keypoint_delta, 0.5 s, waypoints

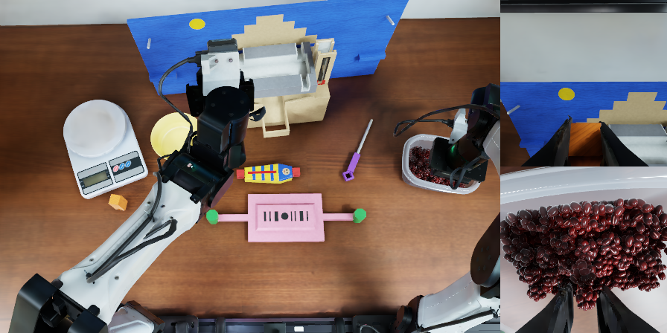R 390 829 291, 2 100 4, 95 0 -30, 16. L -61 581 403, -11 17 98, 99 0 11, 22. Camera 895, -1 94 35, 100 1 0

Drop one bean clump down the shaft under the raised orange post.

R501495504506499504497499506 L500500500479501497522500502
